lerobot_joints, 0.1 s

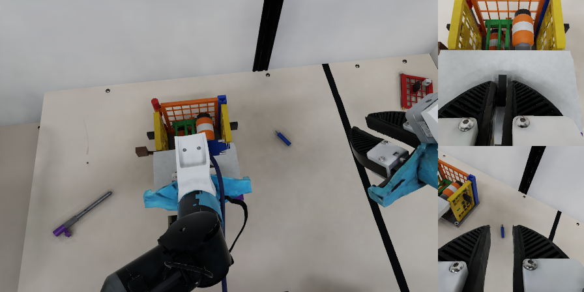R joints -26 56 -59 44 62 -67, 297 -263 292, 75 31 -58, 47 -87 15, 22. L joints -63 100 -78 42 59 -80, 314 -4 156, 65 0 -76, 0 -100 0, 8. Camera 119 -21 686, 41 -5 -91, -13 -99 0
{"right_j1.pos": -26.3, "right_j2.pos": 56.4, "right_j3.pos": -58.9, "right_j4.pos": 43.8, "right_j5.pos": 61.7, "right_j6.pos": -67.2, "right_grip.pos": 22, "left_j1.pos": -63.0, "left_j2.pos": 99.9, "left_j3.pos": -77.9, "left_j4.pos": 41.9, "left_j5.pos": 59.1, "left_j6.pos": -80.0, "left_grip.pos": 8}

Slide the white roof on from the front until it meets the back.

{"right_j1.pos": -26.3, "right_j2.pos": 56.4, "right_j3.pos": -58.9, "right_j4.pos": 43.8, "right_j5.pos": 61.7, "right_j6.pos": -67.2, "right_grip.pos": 21, "left_j1.pos": -62.9, "left_j2.pos": 99.7, "left_j3.pos": -77.7, "left_j4.pos": 42.0, "left_j5.pos": 59.0, "left_j6.pos": -80.3, "left_grip.pos": 0}
